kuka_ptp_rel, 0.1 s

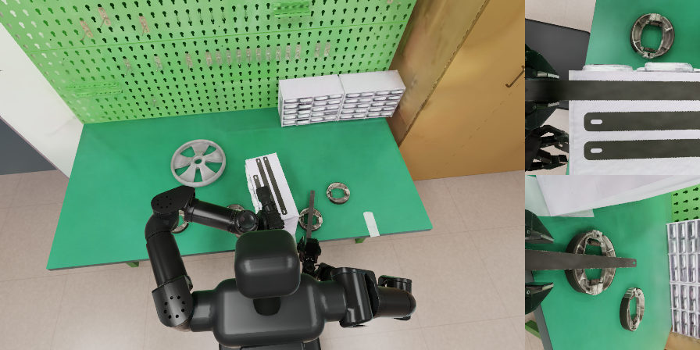R joints -1 -50 70 -112 -49 -18 -71, 331 -212 26, 84 -20 -50, -23 -97 1, 45. L joints -89 22 -103 -128 165 -31 82, 322 -40 227, 18 -3 -98, 21 -97 7, 23. Camera -119 5 1371, 52 -2 -85, -6 -100 -2

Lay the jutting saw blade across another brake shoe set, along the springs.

R: PTP_REL {A1 -0.58, A2 -2.15, A3 -0.23, A4 -3.42, A5 -0.50, A6 1.64, A7 -0.91}
R: GRIP(45.7)
L: GRIP(0.0)
